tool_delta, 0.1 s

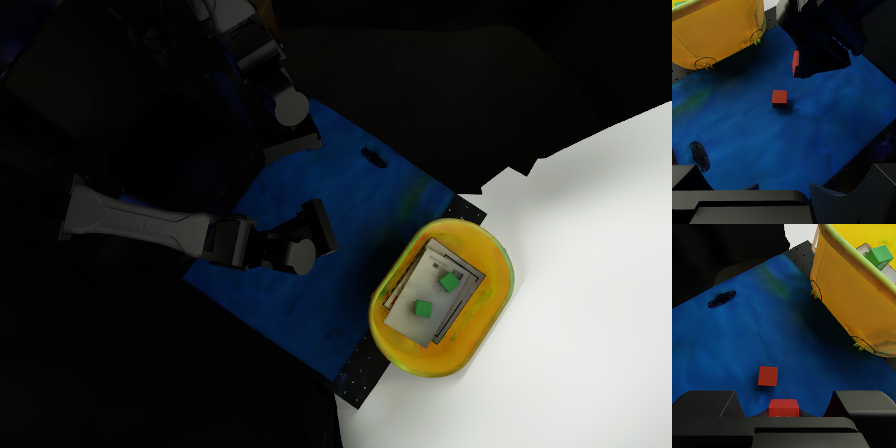R -59 971 68, 56 81 19, 34 -2 -94, 26. L -82 955 249, 20 78 -60, -95 0 -31, 57. Camera 1066, 0 99 11, 100 0 0

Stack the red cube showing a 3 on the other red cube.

R520491511496502505474 L501499496500501500501
